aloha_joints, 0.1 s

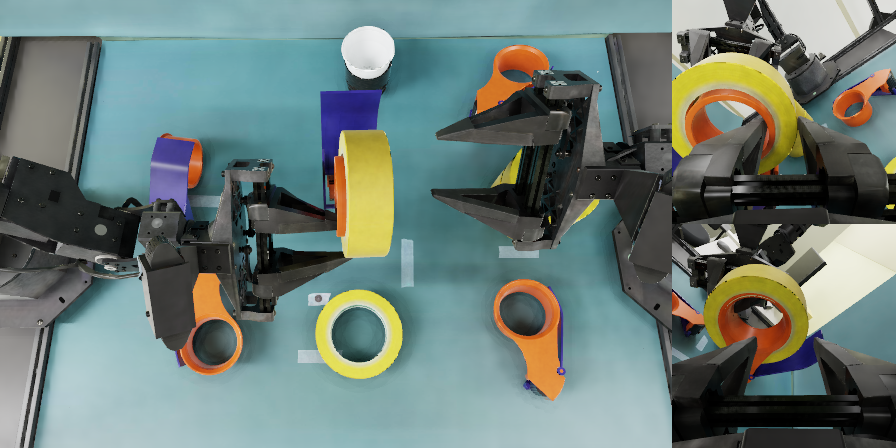R joints -9 -29 57 -17 -28 -34, 28 -90 300, 1 100 -3, 66 2 75, 49. L joints -8 -6 48 -11 -40 45, -28 13 248, 1 -100 -5, -79 3 -61, 25. Camera -135 -4 679, 28 4 -96, 1 -100 -4
[-0.141, -0.104, 0.837, -0.193, -0.694, 0.792, 0.41, -0.157, -0.500, 0.991, -0.288, -0.486, -0.587, 0.79]

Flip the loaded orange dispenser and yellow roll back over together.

[-0.166, -0.056, 0.852, -0.186, -0.797, 0.785, 0.00, -0.167, -0.449, 0.973, -0.290, -0.551, -0.606, 0.80]
